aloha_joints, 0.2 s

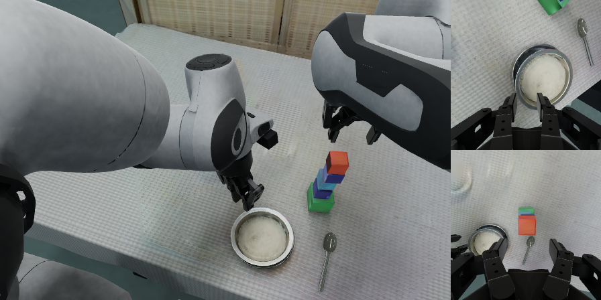R joints 4 -15 15 -136 4 120 -44, 432 -101 278, -1 -1 -100, 25 -97 1, 58. L joints 3 -12 -27 -158 -35 139 -10, 320 67 123, -15 -25 -96, -48 -83 29, 28. Camera -5 1 812, 52 17 -84, 32 -95 1
[0.048, -0.206, -0.468, -2.757, -0.618, 2.427, -0.173, 0.33, 0.067, -0.268, 0.255, -2.367, 0.073, 2.098, -0.765, 0.68]

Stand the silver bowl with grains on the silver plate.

[0.047, -0.203, -0.469, -2.751, -0.619, 2.432, -0.174, 0.33, 0.068, -0.277, 0.253, -2.373, 0.082, 2.098, -0.775, 0.68]
